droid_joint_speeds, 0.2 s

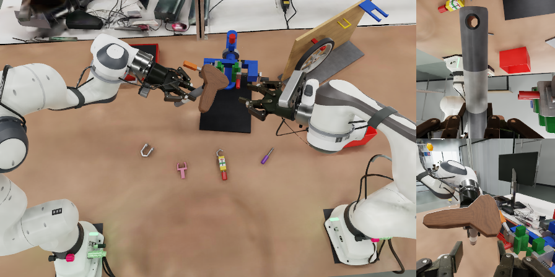R joints 26 -36 23 -149 131 160 -122, 355 -119 434, 52 81 -26, 84 -54 0, 51. L joints 15 15 -49 -115 -64 117 -64, 420 46 340, -34 -85 -40, 93 -36 -2, 28. Camera -164 24 1267, 41 -2 -91, -6 -100 -1

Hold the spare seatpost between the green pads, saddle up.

[0.00, 0.00, 0.00, 0.00, 0.00, 0.00, 0.00, 0.43, 0.07, -0.02, -0.24, -0.32, -1.06, 0.24, 0.69, 1.00]
